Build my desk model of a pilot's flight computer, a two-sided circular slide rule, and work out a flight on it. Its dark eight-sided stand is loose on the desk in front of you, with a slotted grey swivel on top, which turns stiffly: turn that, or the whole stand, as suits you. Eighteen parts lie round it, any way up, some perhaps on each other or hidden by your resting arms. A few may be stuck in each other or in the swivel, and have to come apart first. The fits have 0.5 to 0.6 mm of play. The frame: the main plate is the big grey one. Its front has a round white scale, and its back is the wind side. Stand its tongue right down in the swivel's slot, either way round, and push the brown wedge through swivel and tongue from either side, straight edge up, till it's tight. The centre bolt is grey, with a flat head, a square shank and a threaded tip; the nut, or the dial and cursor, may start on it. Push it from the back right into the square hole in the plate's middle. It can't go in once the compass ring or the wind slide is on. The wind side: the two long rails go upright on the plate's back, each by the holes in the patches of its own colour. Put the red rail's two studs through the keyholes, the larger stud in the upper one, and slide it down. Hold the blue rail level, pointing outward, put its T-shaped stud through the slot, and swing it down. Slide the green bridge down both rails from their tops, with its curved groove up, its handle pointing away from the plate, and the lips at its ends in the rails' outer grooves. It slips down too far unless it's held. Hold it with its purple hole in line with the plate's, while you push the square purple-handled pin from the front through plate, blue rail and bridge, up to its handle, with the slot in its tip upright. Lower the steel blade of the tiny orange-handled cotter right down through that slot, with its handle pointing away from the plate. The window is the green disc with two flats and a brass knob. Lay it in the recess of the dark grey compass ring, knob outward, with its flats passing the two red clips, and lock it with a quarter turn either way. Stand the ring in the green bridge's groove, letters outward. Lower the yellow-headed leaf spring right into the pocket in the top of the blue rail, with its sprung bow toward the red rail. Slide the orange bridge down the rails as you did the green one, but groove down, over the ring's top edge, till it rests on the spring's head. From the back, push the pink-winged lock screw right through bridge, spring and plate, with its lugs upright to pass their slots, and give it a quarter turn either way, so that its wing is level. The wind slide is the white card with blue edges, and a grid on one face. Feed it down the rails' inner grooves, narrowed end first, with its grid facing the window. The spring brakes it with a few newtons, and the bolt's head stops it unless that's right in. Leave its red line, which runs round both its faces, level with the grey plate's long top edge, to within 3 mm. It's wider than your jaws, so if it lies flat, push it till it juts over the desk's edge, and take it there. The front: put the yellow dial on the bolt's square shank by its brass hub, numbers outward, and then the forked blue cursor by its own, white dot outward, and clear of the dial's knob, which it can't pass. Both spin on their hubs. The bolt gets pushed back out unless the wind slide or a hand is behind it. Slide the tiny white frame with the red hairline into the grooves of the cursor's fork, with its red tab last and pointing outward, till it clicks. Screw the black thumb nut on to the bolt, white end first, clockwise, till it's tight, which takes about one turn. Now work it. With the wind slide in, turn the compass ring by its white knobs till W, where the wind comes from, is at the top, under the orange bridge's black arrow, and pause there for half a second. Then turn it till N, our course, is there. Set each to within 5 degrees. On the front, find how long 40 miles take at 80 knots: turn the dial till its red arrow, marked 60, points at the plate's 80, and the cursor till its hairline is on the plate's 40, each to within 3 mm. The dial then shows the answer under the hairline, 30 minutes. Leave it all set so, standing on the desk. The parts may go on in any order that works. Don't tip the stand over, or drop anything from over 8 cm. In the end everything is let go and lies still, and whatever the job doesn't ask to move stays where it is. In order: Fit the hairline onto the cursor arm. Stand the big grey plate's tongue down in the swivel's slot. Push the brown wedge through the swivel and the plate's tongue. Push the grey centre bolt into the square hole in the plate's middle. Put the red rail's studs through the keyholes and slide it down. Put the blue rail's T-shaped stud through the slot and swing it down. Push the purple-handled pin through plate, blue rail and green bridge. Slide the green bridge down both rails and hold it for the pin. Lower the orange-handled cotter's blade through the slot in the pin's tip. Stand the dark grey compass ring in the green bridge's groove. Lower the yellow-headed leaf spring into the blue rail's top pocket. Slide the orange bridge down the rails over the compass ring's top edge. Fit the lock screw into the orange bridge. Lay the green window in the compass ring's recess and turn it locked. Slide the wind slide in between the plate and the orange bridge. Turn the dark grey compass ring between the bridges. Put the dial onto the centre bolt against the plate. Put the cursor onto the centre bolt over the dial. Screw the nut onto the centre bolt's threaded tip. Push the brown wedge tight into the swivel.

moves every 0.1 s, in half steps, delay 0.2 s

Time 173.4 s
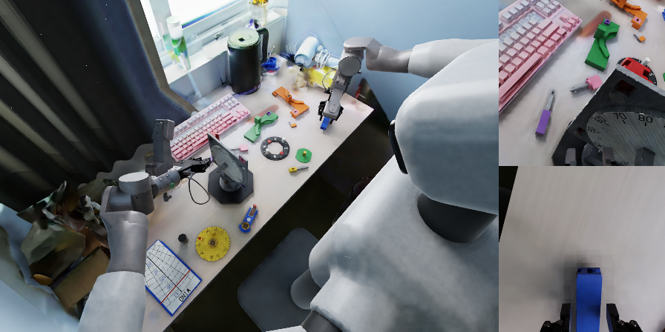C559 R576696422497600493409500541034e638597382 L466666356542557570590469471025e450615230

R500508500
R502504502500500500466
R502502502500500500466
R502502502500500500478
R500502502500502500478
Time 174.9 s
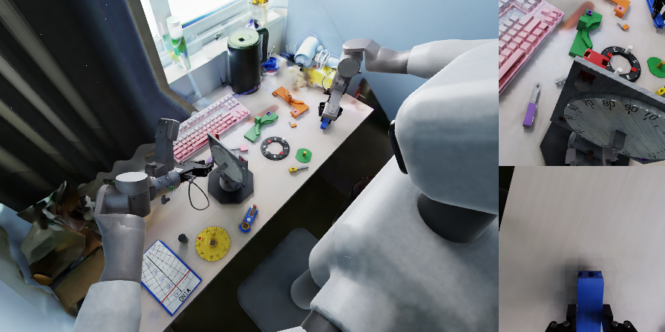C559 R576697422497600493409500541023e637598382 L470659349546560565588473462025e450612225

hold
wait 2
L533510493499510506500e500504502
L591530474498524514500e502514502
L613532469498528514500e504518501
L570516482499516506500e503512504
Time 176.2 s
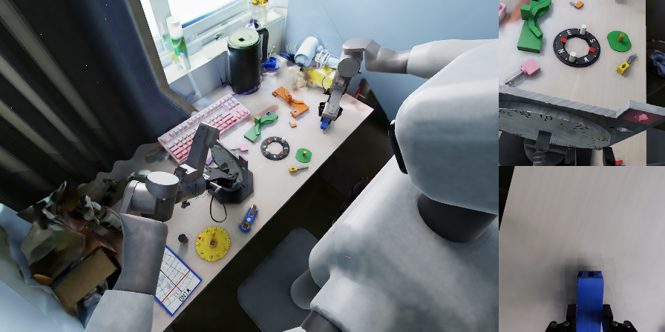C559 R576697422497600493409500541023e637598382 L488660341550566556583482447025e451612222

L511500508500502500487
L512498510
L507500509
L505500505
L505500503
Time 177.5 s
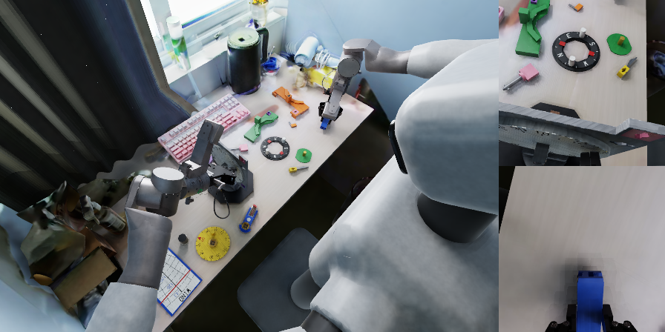C559 R577697422497600493409500542023e637597382 L490660344550566556583482447000e451613225

R496484501
R496490503
R498494502
R498494500
R498494500
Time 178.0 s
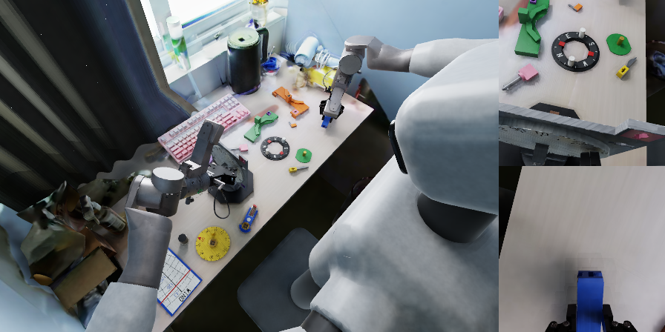C559 R577694421497600493409500542023e639597382 L490660343550566556583482447000e451613225

R498494500
R496496503
R496496503
R496496503
R498496502
R498496502
R498496500
R498496500
R491486495498504502490e504498497
R474462477491512509490e511492494
R453430454481522519490e521488489
R444408437475526522490e526486484
R443398432473524522490e528488482
R452408438475518520490e524492484
R470436460484510515490e516496487
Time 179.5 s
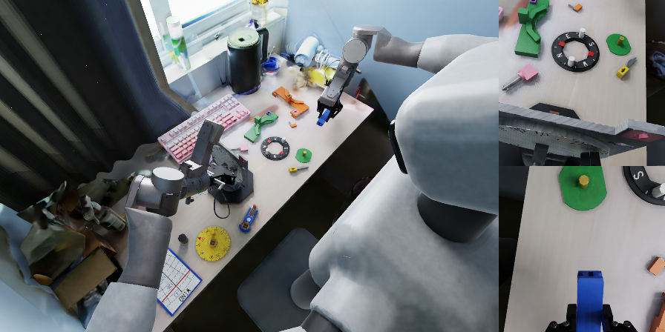C559 R567680410483596478418498557023e642595380 L490660343550566556583482447000e451613225

R489472483495504507490e507498495
R497490496
hold
hold
hold
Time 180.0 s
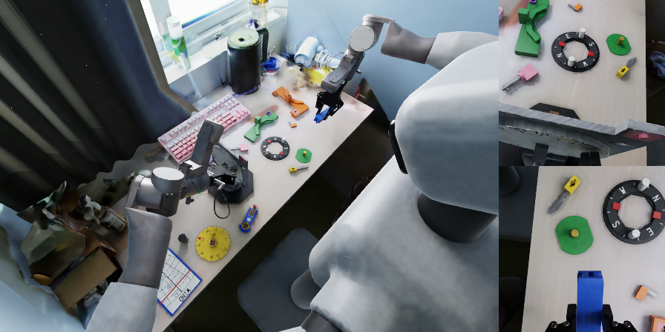C559 R562669403473592470422498563023e645594377 L490660343550566556583482447000e451613225

R497498496498500500490e498500502
R488498488494502503490e496500503
R474498477489506506490e493500505
R461496469483508507490e489502508
R452494461479510509490e485502510
R443492454475514510490e483504511
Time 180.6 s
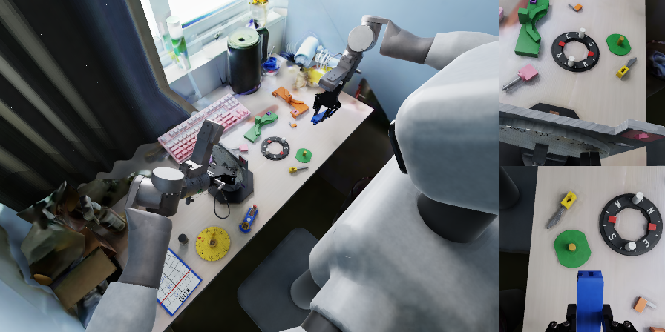C559 R558668400469589465424499565023e644594378 L490660343550566556583482447000e451613225

R439490446469516509490e481506511
R432486439465518509490e480506513
R430486440463520508490e478508513
R430484438460522506490e476510514
R430482438456522502490e474512514
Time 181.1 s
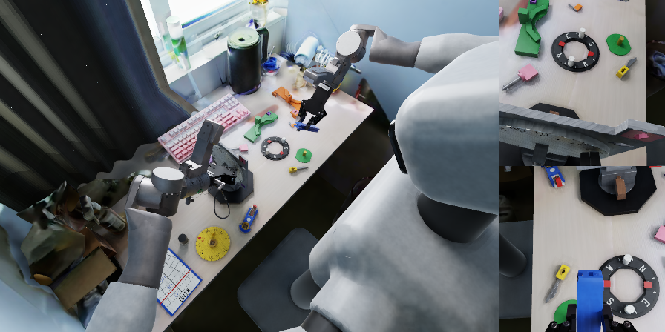C559 R542664386455573449435512575023e639595381 L490660343550566556583482447000e451613225

R434482437451522499490e472514514
R435484441451524495490e471516512
R439488446450524491490e471518512
R443488446448522490490e471520510
R450492447448520488490e471522510
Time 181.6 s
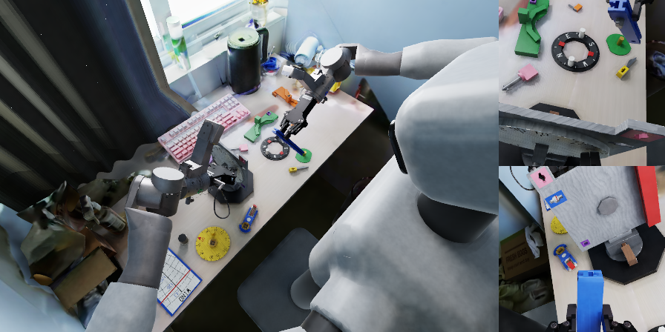C559 R523658371440547435453545576023e633599384 L490660343550566556583482447000e451613225

R454496448449518483490e473524508
R458496450449516481490e473524506
R464496451451512481490e473524506
R469500454453510481490e474526504
R473500455455508480490e476526502
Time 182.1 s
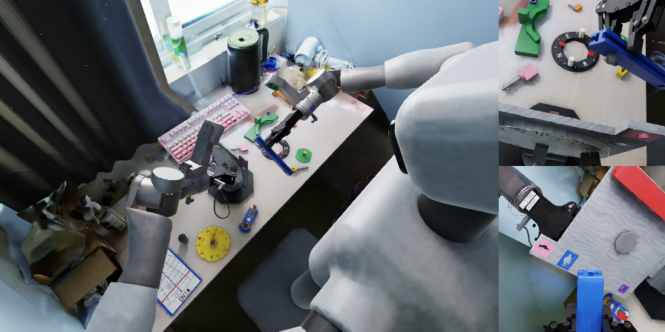C559 R510655358433523430475582551023e625604387 L490660343550566556583482447000e451613225

R477502457459506480490e480524501
R482500462461504484490e482522501
R485498464465502485490e484520500
R487500470472502486490e486518500
R491498477478500491490e490514499
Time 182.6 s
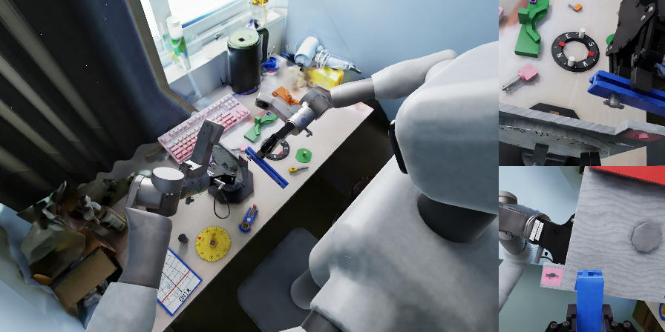C559 R503654347430506429494599513023e620610387 L490660343550566556583482447000e451613225

R495498481483500492490e492510499
R497500490489500496490e496506499
R501500494e498504500
hold
hold
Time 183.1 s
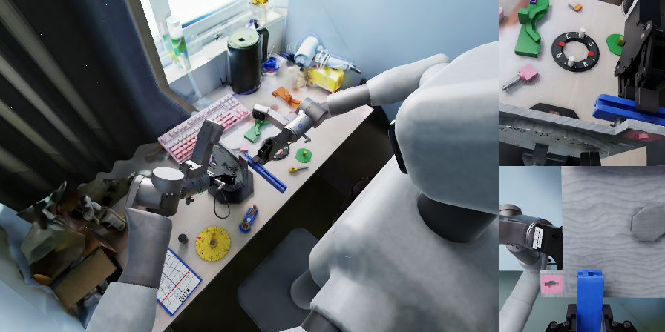C559 R502653344430501428500600501023e618612387 L490660343550566556583482447000e451613225

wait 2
R502500500
R504500499
R502500498
hold
R497500496
R495500493
R493500493
R495500493
R493500493
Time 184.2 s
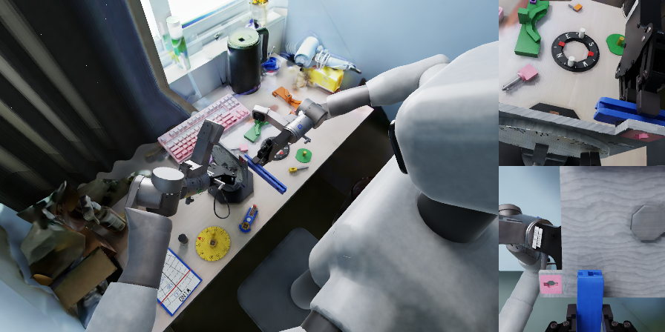C559 R502653343430500428500600500023e618612387 L490660343550566556583482447000e451613225

R493500493
R495498495
R495500495
R495500493e501512496
R495500493e501514496
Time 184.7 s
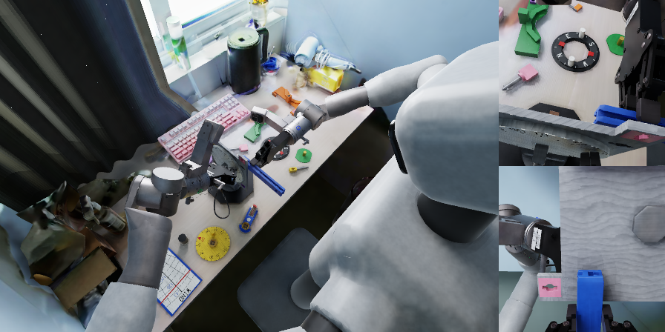C559 R501654342430500428500600500023e617613387 L490660343550566556583482447000e451613225

R497500494
R497500494
R499500496
hold
hold
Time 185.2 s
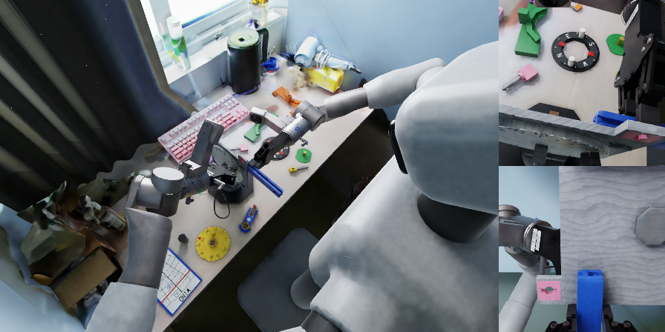C559 R500653341430500428500600500023e617615386 L490660343550566556583482447000e451613225

hold
R500500498504498501490
R500500500507498503490
R498502500514500512490
R498504500521500521490
R500504500524500525490
R500506500524500527490
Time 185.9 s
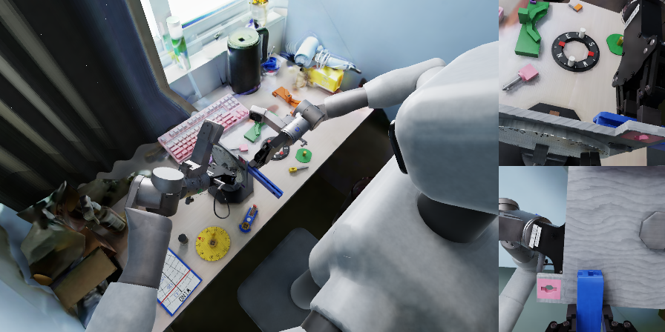C559 R500654341431502428494599508023e617615386 L490660344550566556583482447000e451613225

R498506500524500527490
R498506500524500527490
R498504502524500527490
R498504502526500524490
R496504503526500524490
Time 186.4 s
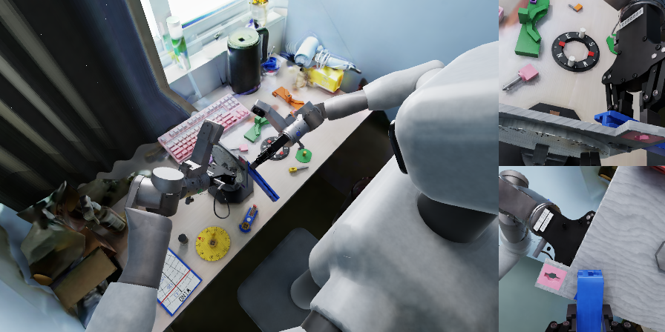C559 R499655341430501428470590531023e617616386 L490660344550566556583482447000e451613225

R496504503524500527490
R496504503524500527490
R496504503526500526490
R496504503526500526490
R496504503524500527490
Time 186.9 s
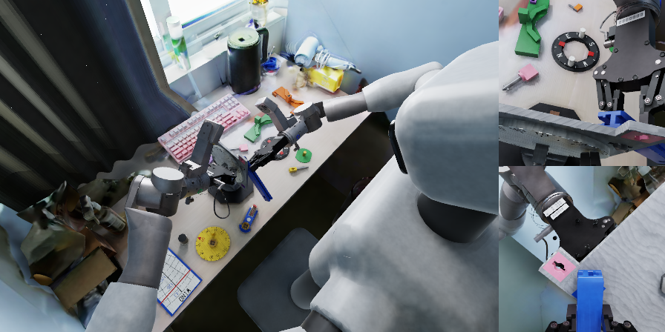C559 R499656342430502429450570551023e616617386 L490660344550566556583482447000e451613225

R496504503524498527490
R496504503526498524490
R495502505526500524490
R495502505524500527490
R494502503524500527490
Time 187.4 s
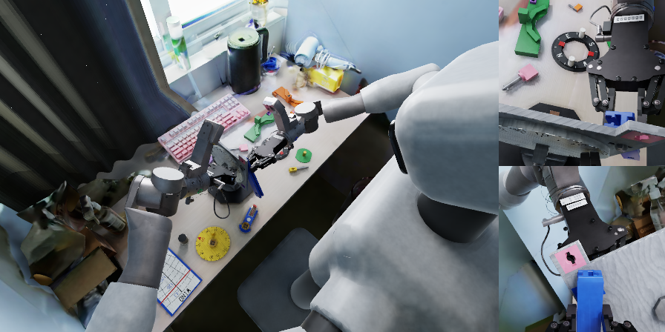C559 R498657342430502428436542564023e615618385 L490660344550566556583482447000e451613225

R494502503526500526490
R497502505524500525490
R496502503524500525490
R496500503517500518490
R496500503510500511490
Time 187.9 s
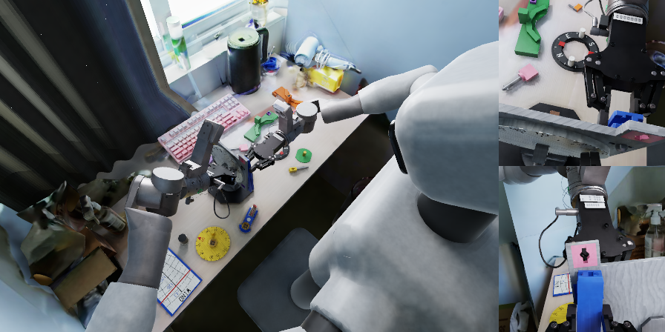C559 R497658343430501429429509570023e614619385 L490660343550566556583482447000e451613225

R498500502505500505490
hold
hold
hold
L498500498
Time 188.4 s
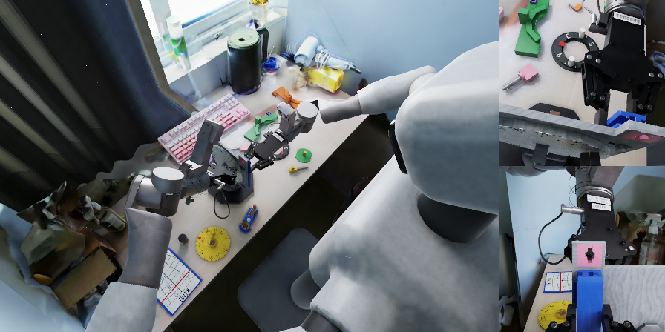C559 R497658344430501429429500570023e614620385 L490660343550566556583482447000e451613224

L495500495
R498500500500500500514 L488498490500500500526
R500500500500500500508 L484496486500498500526
R500500500500500500506 L482496487500498500519
L486494486
L486496488
L487496492
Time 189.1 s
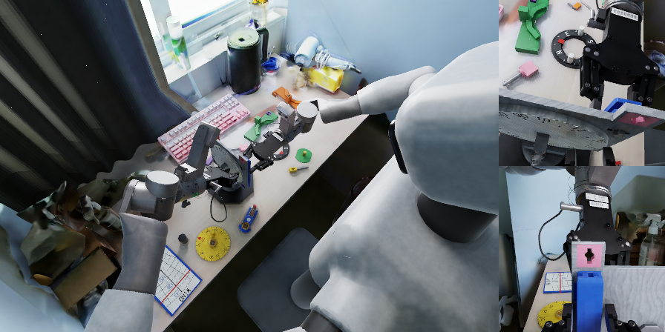C559 R496657344430501429429500570031e614620385 L488660341551565556582481447025e451612222

R502502502 L489496494
R503502504 L489494494
R503502504 L489494494
R503500504 L489496494
R505500503 L489496494
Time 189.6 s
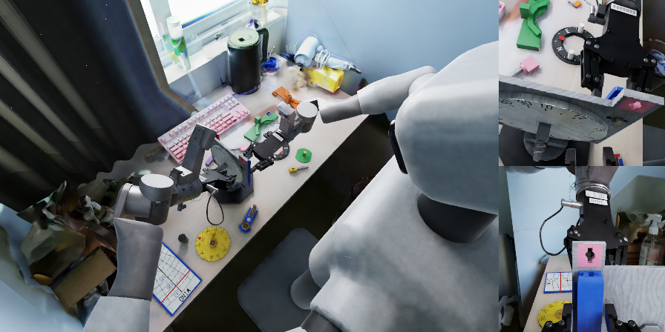C559 R497658344430501429429500570031e614620385 L486659339551565556582481447026e451611220

R505500505 L492496497
R507500505 L494498499
R507500507 L496500501
R507500507 L496500501
R505500507 L496500499
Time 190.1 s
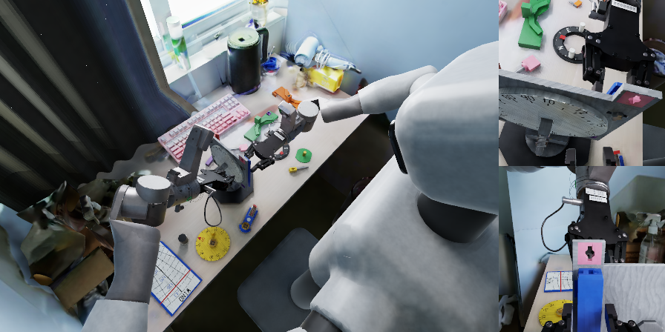C559 R498657345430501429429500570031e614619385 L485658338551565556583481447026e451610219

R505500509 L496500499
R505502507 L496500499
R505502507 L496500501
R505502507 L496500501
R505502507
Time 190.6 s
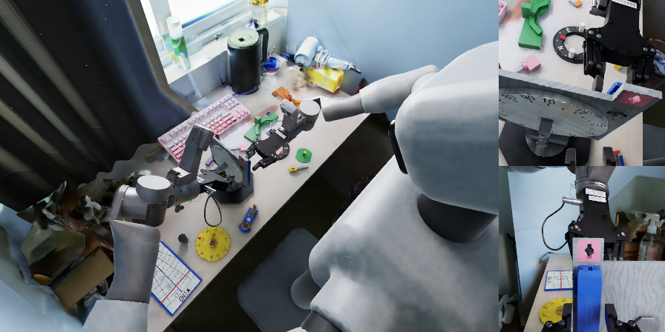C559 R499657346430501429429500570031e615619385 L485658338551565556583482447026e451610219

R503502504
hold
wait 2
L486506502e500500500
L453524509503498495500e500504502
L417548510507496493500e501508504
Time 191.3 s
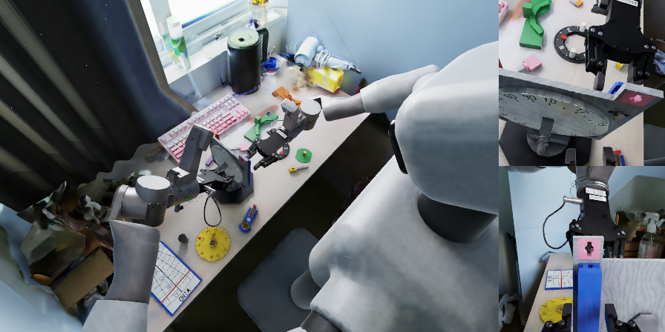C559 R500658347430501429429500570031e616619385 L484658338551565556583482447026e451610219

L396572497505494495500e501510506
L403574484e501510506
L435556481e501506506
L475526492e500504502
L498508498
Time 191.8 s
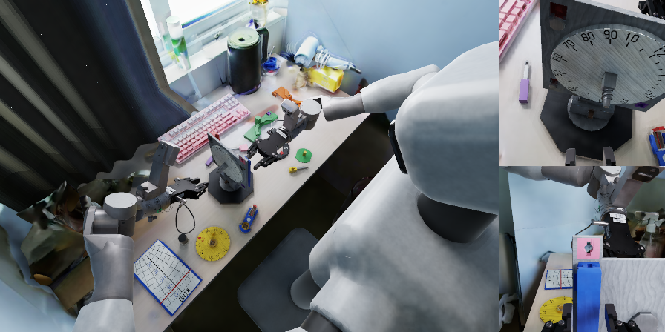C559 R500658347430501429429500570031e616619385 L464670338551561560583482448026e451612220

L504502501
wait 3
L499508510502500500500e499504506
L495524535508498501500e498514529
L492548568512498500500e496526557
L495568590514496502500e498534581
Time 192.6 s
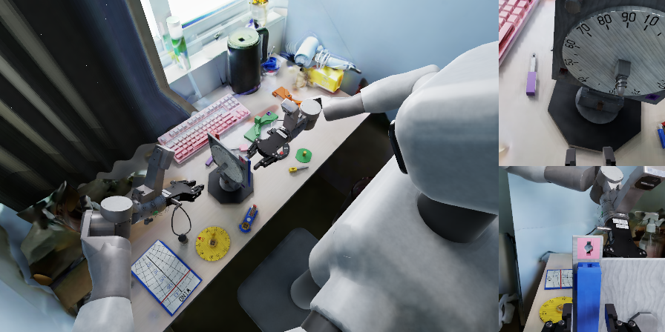C559 R500658347430501429429500570031e616619385 L461673339551560562584483448026e452613223

L495576600517496504500e504536594
L499572599517496506500e510534598
L499562591516496510500e515528591
L502546570514498510500e517520572
L500528542507498507500e513512545
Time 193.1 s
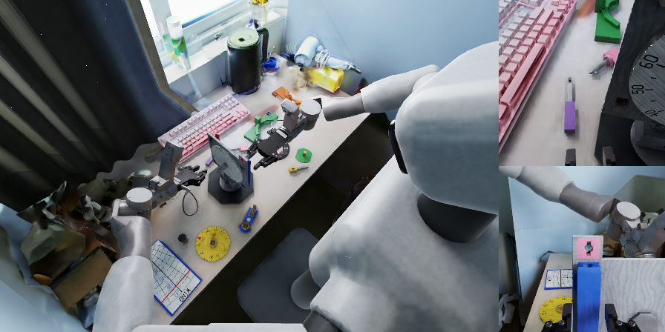C559 R500658347430501429429500570031e616619385 L460689363546552572586495449026e452621242

L500512516e505504518
L499502504
hold
hold
hold
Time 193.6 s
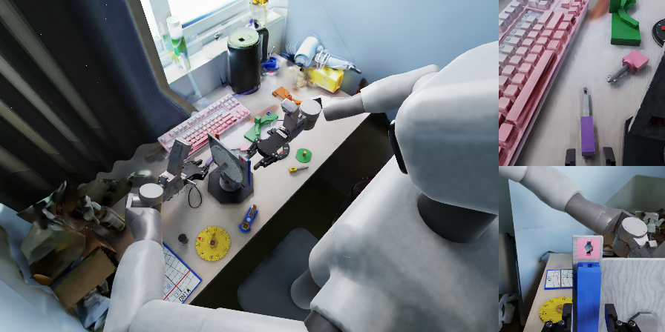C559 R500658347430501429429500570031e616619385 L460694370544550575586500449026e455624251

hold
L503502506
L506506511
L511510517
L511514517
L510514515
L507510509
L507508507
